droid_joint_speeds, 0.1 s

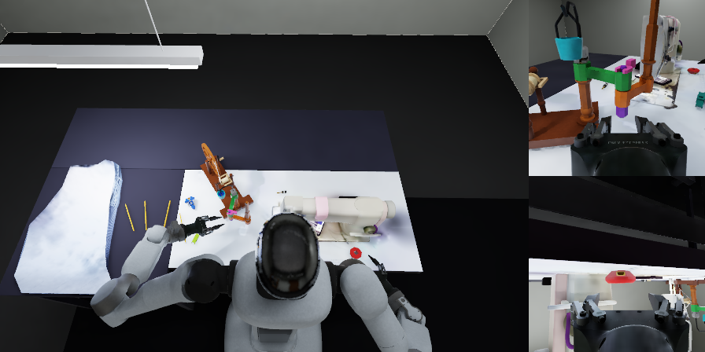R joints 53 -57 -128 83 -137 -41 53, 180 -402 42, 84 48 -24, -49 87 1, 76. L joints 102 -27 -30 -90 -45 -24 54, 342 258 102, 40 -87 -30, -91 -42 -1, 37. Camera -170 42 1427, 50 1 -87, 1 -100 0

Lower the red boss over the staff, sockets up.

[0.05, -0.08, 0.08, -0.01, -0.03, 0.05, 0.09, 0.25, 0.00, 0.00, 0.00, 0.00, 0.00, 0.00, 0.00, 0.63]
